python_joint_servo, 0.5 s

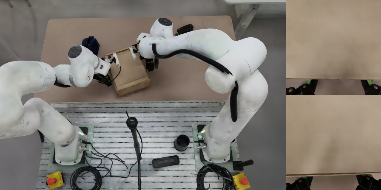R joints 48 7 -7 -132 33 141 -93, 380 -12 35, -13 32 -94, 93 36 -1, 87. L joints -39 -24 4 -169 -23 160 58, 307 176 35, 12 -30 -95, -93 -36 0, 88. Camera -289 -28 1174, 39 1 -92, -1 -100 -2
right.servo_j([0.832, 0.125, -0.114, -2.298, 0.570, 2.460, -1.630])
right.gripper.move(0.087)
left.servo_j([-0.685, -0.419, 0.075, -2.956, -0.410, 2.797, 1.008])
left.gripper.move(0.088)

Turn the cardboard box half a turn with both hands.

right.servo_j([0.885, -0.002, -0.092, -2.512, 0.558, 2.726, -1.132])
right.gripper.move(0.088)
left.servo_j([-0.782, -0.151, 0.319, -2.621, -0.502, 2.557, 1.677])
left.gripper.move(0.087)
